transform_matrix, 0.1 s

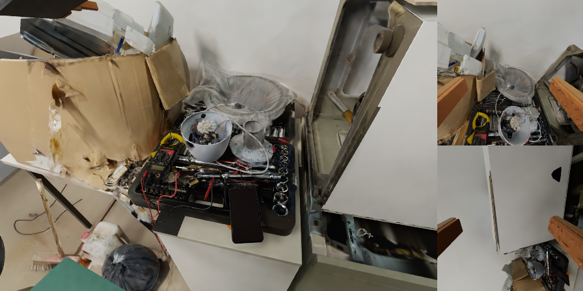R 212 -493 445, 97 2 -25, -25 1 -97, 72. L 484 399 466, 96 0 -28, 9 -95 29, 72. Base. Head 24 44. Camera 141 23 506, 66 33 -67, 39 -92 -7
right matrix: 0.014 -0.254 0.967 0.212 -1.000 0.009 0.017 -0.493 -0.013 -0.967 -0.254 0.445; gripper: 0.072
left matrix: 0.268 0.088 0.959 0.484 0.299 -0.954 0.004 0.399 0.916 0.286 -0.282 0.466; gripper: 0.072
base: 0.000 0.000 0.000
head: 0.418 0.759

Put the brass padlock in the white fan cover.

right matrix: 0.015 -0.252 0.968 0.212 -1.000 0.008 0.018 -0.493 -0.012 -0.968 -0.252 0.445
left matrix: 0.269 0.087 0.959 0.484 0.299 -0.954 0.003 0.399 0.916 0.286 -0.283 0.466
base: 0.010 -0.002 -0.007
head: 0.416 0.758
